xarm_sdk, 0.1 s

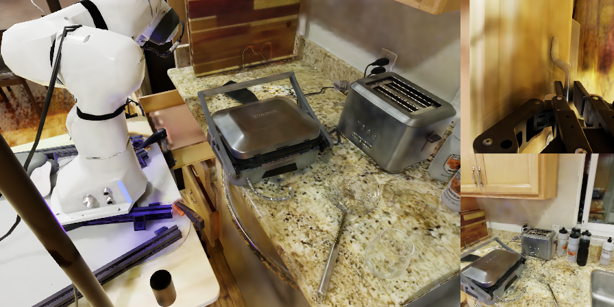R 101 467 -135, 52 -27 -81, -84 -2 -54, 12. Camera 38 -569 664, 31 67 -68, 91 -42 0
arm.set_servo_cartesian([101.5, 466.5, -135.1, -146.4, -13.7, -97.6])
arm.set_gripper_position(123)

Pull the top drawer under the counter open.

arm.set_servo_cartesian([69.7, 471.3, -135.0, -147.2, -13.1, -98.7])
arm.set_gripper_position(4)
